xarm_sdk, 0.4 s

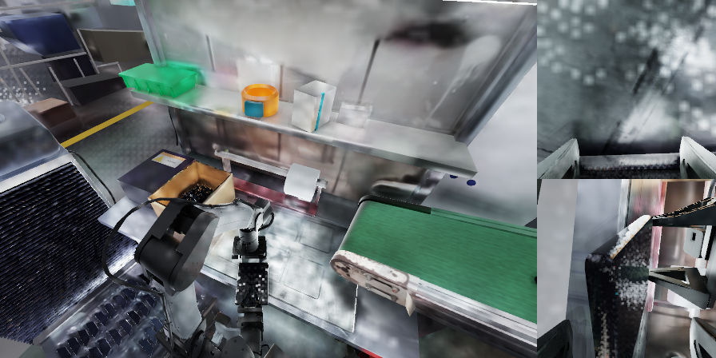R 179 164 19, 80 54 -25, 20 15 97, 73. L 280 245 19, -6 -3 -100, 56 -83 0, 64. Camera 26 11 731, 61 39 -69, 55 -84 1
right.set_servo_cartesian([179.3, 163.9, 19.3, 104.6, 0.9, 124.2])
right.set_gripper_position(629)
left.set_servo_cartesian([279.6, 244.9, 19.0, -179.8, 3.7, 33.9])
left.set_gripper_position(550)

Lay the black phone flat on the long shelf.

right.set_servo_cartesian([180.7, 166.2, 19.2, 104.7, 0.7, 124.2])
right.set_gripper_position(0)
left.set_servo_cartesian([284.1, 251.6, 65.6, -179.5, 2.6, 33.1])
left.set_gripper_position(537)
